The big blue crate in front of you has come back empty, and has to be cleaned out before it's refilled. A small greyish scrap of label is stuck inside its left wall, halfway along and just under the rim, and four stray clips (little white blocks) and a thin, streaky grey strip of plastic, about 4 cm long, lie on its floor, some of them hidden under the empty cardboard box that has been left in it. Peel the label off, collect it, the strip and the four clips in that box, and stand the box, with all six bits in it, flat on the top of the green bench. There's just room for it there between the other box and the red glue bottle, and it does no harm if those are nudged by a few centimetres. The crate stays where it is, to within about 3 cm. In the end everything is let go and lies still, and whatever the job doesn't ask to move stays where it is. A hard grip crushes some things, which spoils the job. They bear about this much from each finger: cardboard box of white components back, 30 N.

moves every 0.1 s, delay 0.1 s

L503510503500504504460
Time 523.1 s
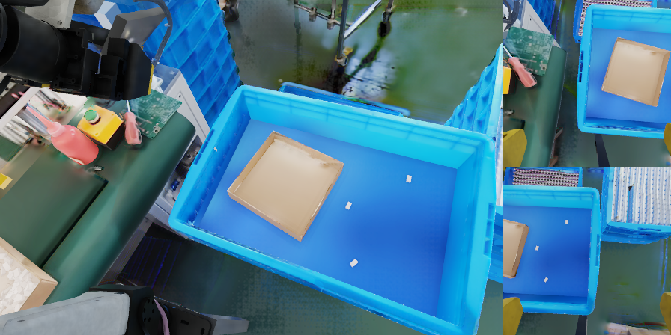C561 R578561283515586548595500469094 L446563326513588546596500474094

L507519507499507507460
L513539513498517517460
L518551518498526526476
L519559523496534533486
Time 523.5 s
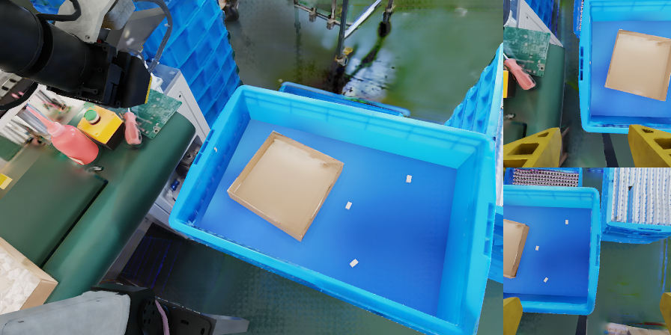C561 R578561283515586548595500469094 L450571327510590542593507464040

L516558527496537536500
L512553528495540536500
L511550526494541536500
L510549524491542535500
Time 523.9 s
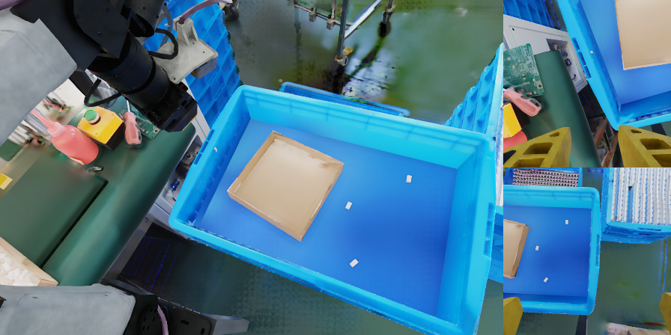C561 R578561283515586548595500469094 L457592333494594533566528431032

L510550522488543535500
L508553520485543534500
L506555518482543534500
L502560517479543532500
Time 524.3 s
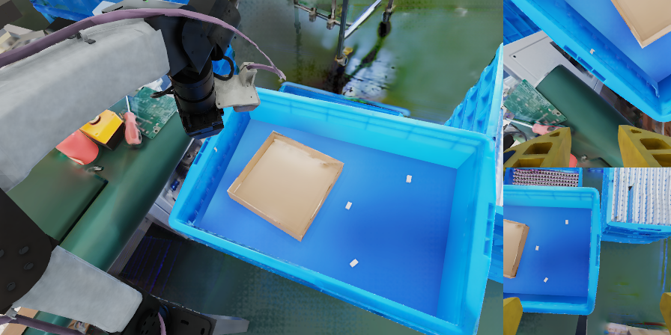C561 R578561283515586548595500469094 L462609340476593527521532408032

L500564517477543531500
L497563518480537525500
L495561518483531520500
L493550515490521513500
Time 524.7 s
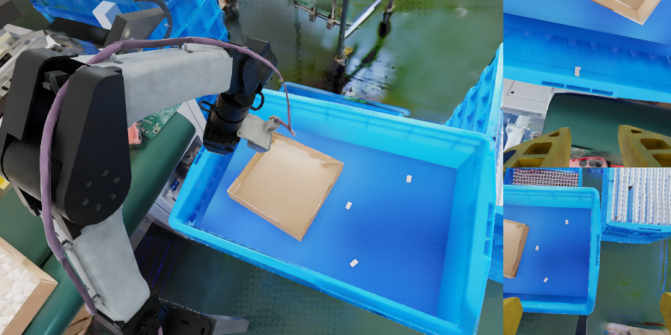C561 R578561283515586548595500469094 L462633344459589517478509403032

L492543513495513508500
L492531509498507504500
L490525504498504503500
L489517500498502503500
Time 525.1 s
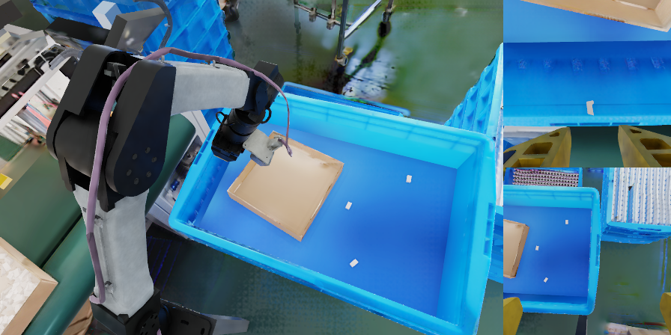C561 R578561283515586548595500469094 L462645348456588520464503407032

L489510497497501504500
L491506495496501504500
L491505493496500504500
L491506492495500504500
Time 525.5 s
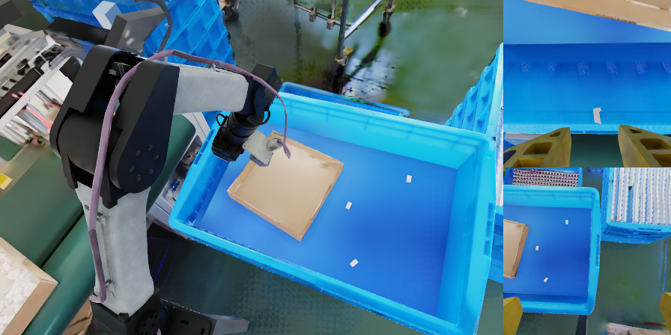C561 R578561283515586548595500469094 L461647350457587522463505407032

L491506492495500504500
L491505492495500503500
L493503493496500503500
L495500494497500502500
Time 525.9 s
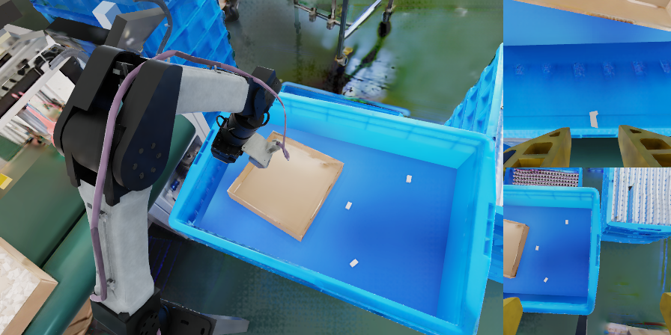C561 R578561283515586548595500469094 L460649349455587521463503407032

L497500496
L499500497
hold
hold
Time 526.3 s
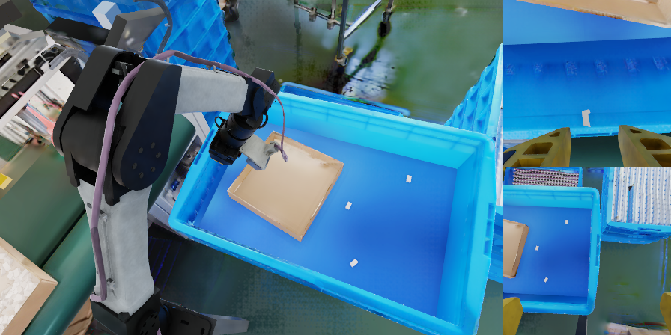C561 R578561283515586548595500469094 L459649348454587519463500407032

hold
hold
L497508504500500500494
L494515508500500499494
L491519511
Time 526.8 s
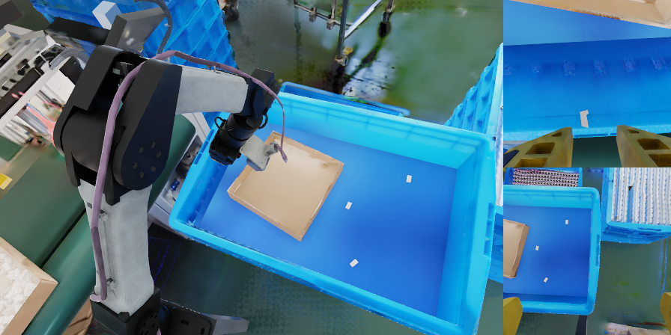C561 R578561283515586548595500469094 L458650348453587518463499407028

L491518514
L495511513503500498500
L498506512504501498500
L501503509503501498500
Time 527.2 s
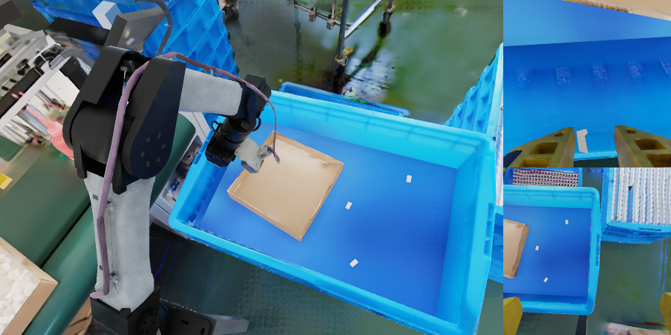C561 R578561283515586548595500469094 L454655350453587516464497407027

L502502507503501499500
L502501507
L502501506
L502500506
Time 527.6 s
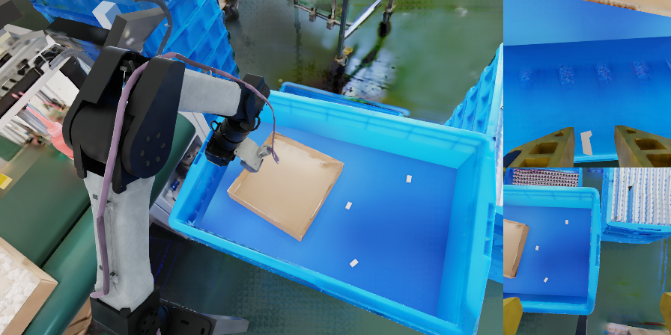C561 R578561283515586548595500469094 L454655350453587517463498407027

L502500505
L502500505
L502500504
L501500503
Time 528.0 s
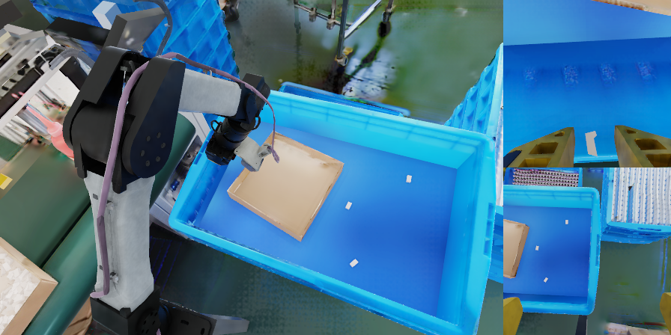C561 R578561283515586548595500469094 L455655351454587518463500407027

L501499502
L501499502
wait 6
L498499502
L496499502
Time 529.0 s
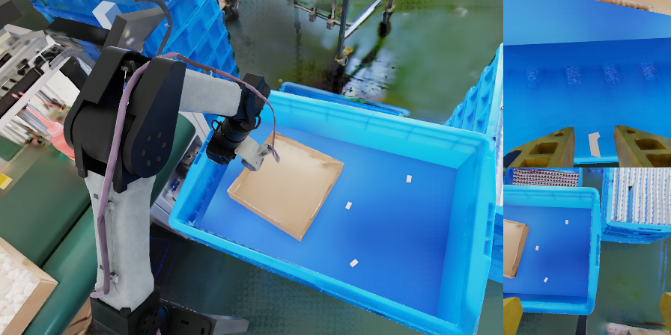C561 R578561283515586548595500469094 L455655352454587519463500407027

L494499502
L493499503
L495500502
L496499502
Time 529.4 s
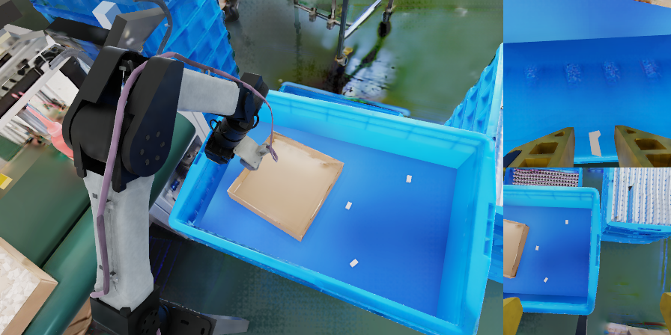C561 R578561283515586548595500469094 L454655352454587519462500407027

L496499502
L496499502
L496499502
L496499502
L496499502
L496499501
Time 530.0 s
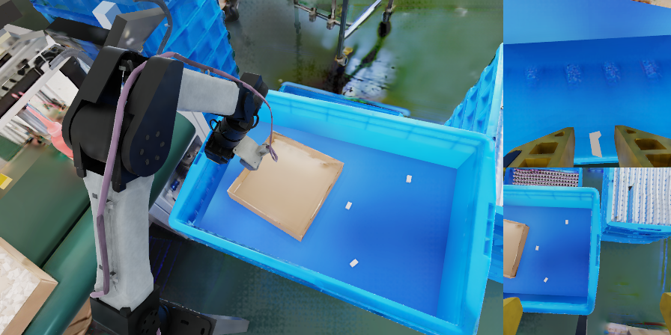C561 R578561283515586548595500469094 L454656352454587518462500407027

L496499501
L496499501
L496499501
L496499501501499501495
L496499501501499501495
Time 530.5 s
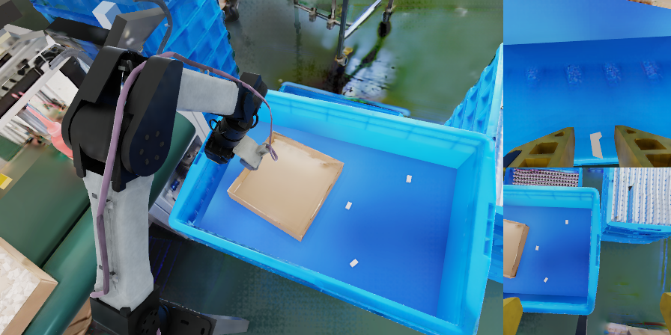C561 R578561283515586548595500469094 L454656352455587518462500407026

L496498501501499501495
L496498501501500501495
L496498501501500501495
L496498501501500501495
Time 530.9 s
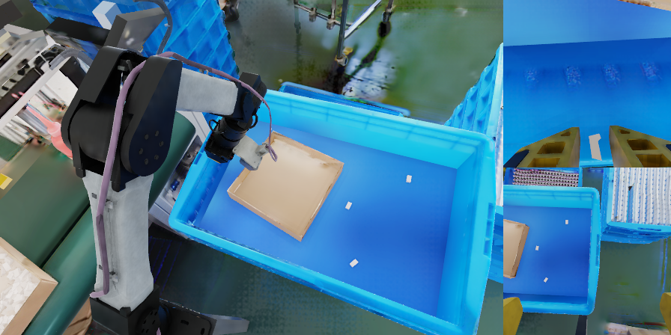C561 R578561283515586548595500469094 L454656352455588518462500407019

L496497502501499502495
L497497502502499502495
L497497503502499502495
L497497503502499501495
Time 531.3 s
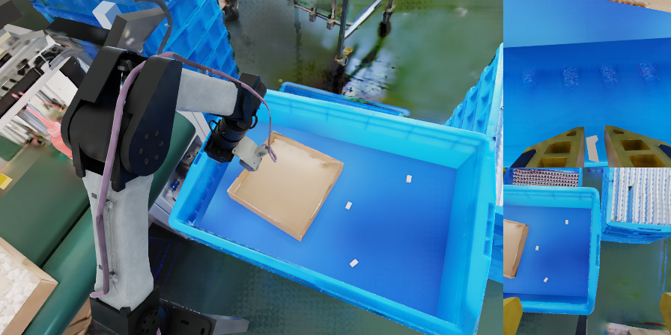C561 R578561283515586548595500469094 L454656351455588517462499407012

L497497504502499501495
L497497503502499501495
L497497502501499502495
L497497502501500502495
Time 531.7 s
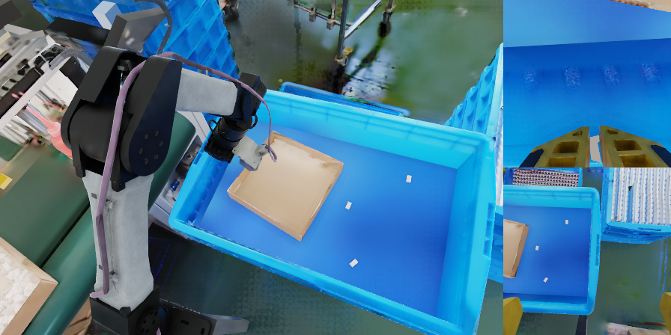C561 R578561283515586548595500469094 L454656352456588518462499407006

L497497502501500502495
L504497497501500500507
L512497492500500499500
L530498480496501492500
L548499468492503485500
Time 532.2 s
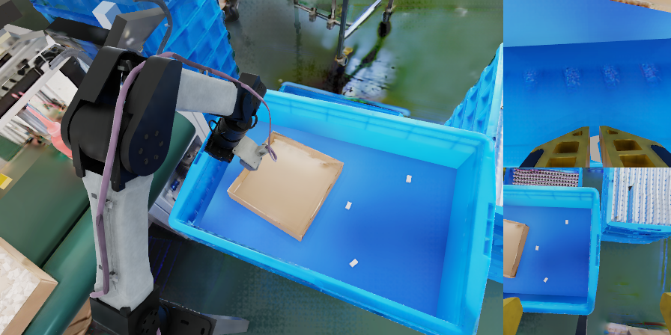C561 R578561283515586548595500469094 L454656352456588518463500407006

L566507456487506476500
L581515446483508467500
L576527448482508466500
L568536455483506466500
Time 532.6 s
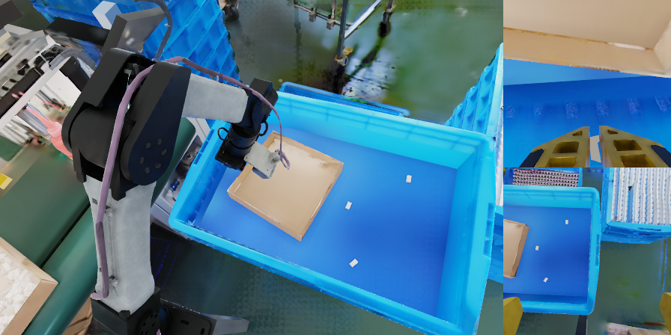C561 R578561283515586548595500469094 L465659344469594514459500409006

L555538468486505472500
L545541474488504477500
L535537476489504483500
L529530477491504487500
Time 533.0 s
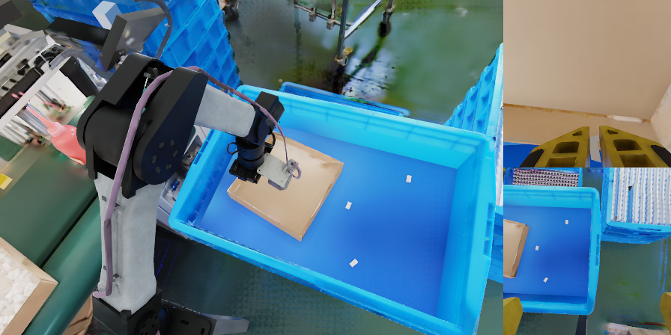C561 R578561283515586548595500469094 L475669339488599508457502410006

L526518480492504489500
L524511481493504491500
L522508479492504492500
L520508478491504493500
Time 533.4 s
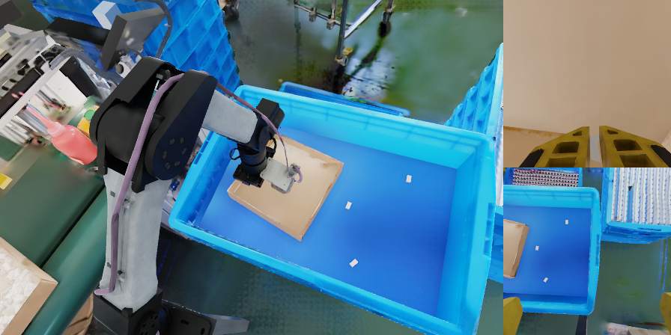C561 R578561283515586548595500469094 L477673339492599508457504410006

L520508477491504493500
L520508477491504493500
L516507479492504494500
L514505482493503495500
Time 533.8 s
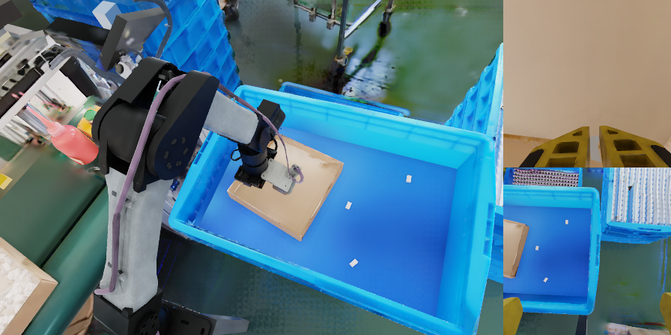C561 R578561283515586548595500469094 L479674338495600506456503410006

L509503487495502496500
L504501493496501497500
L501500496
hold
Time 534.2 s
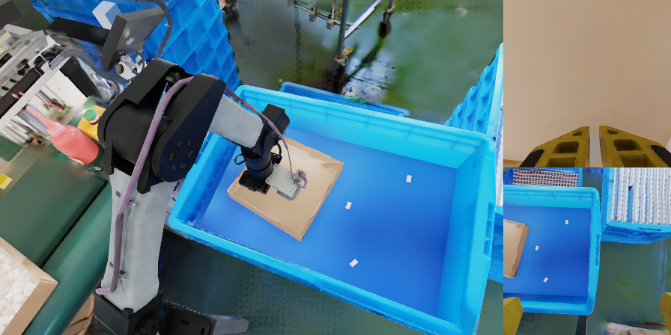C561 R578561283515586548595500469094 L482675334499600501454500411006

hold
L498500501
L499500502
hold
L500500501501500501514
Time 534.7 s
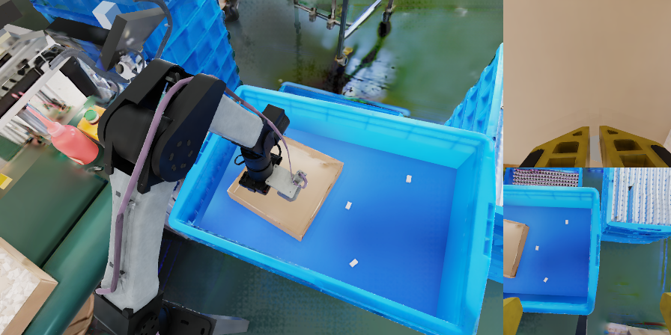C561 R578561283515586548595500469094 L482675333499600500454499411006

L500500502501500501512
L499499502501499501507
L499499503
L499499502
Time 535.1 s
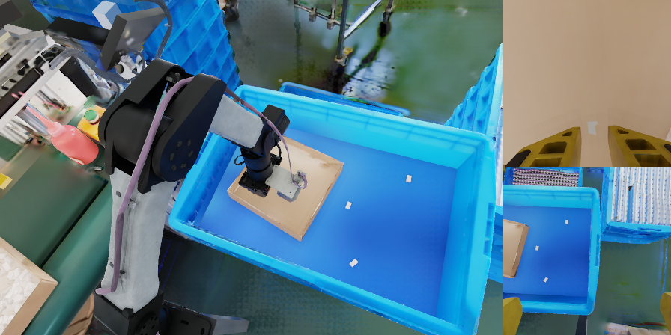C561 R578561283515586548595500469094 L482675333499600499454499411018

L500499502
L500490502499500498500
L500481501498501495500
L501465493493503487500
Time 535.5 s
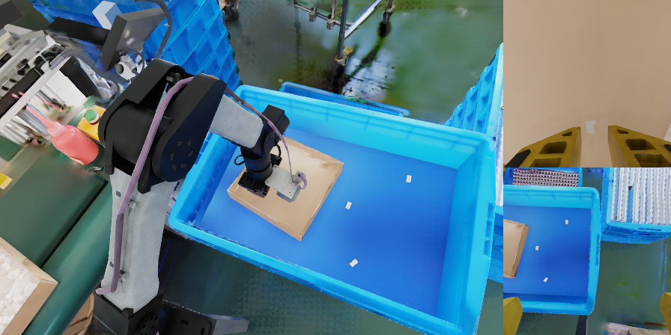C561 R578561283515586548595500469094 L481675332498600499454498411018

L503450487489504478500
L503451474487505471512
L504463459485506468512
L505485450485507471507
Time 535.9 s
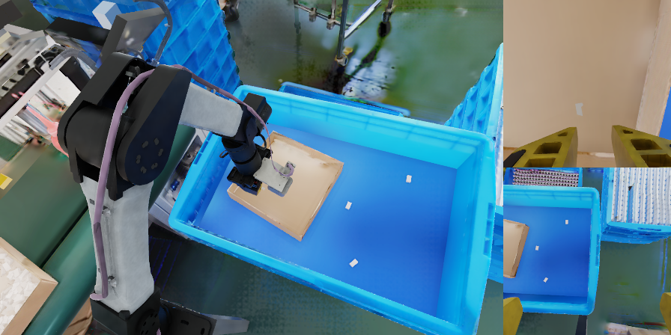C561 R578561283515586548595500469094 L480664329515598490452498412026

L507498451486507474500
L510501471493505480500
L512502489499503485500
L511501501502502489500
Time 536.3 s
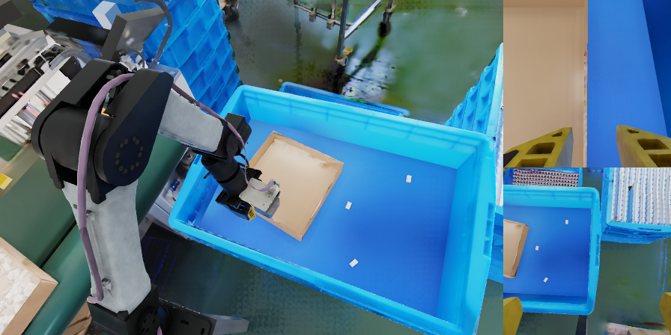C561 R578561283515586548595500469094 L479665314531591474447493415029

L508500502502501492500
L506500500501501494500
L504499499500500495500
L504499498500500496500
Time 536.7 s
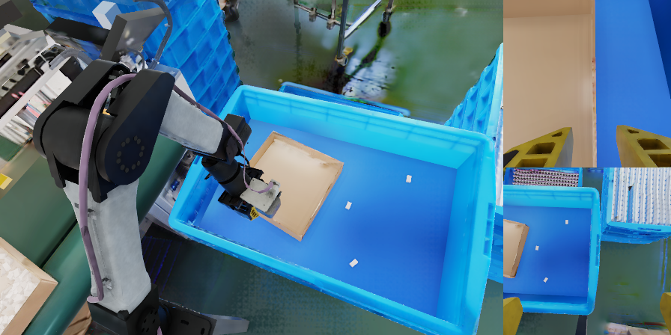C561 R578561283515586548595500469094 L480665315534591475446497416029

L503499498499500496500
L503499498500500496500
L502499500
hold
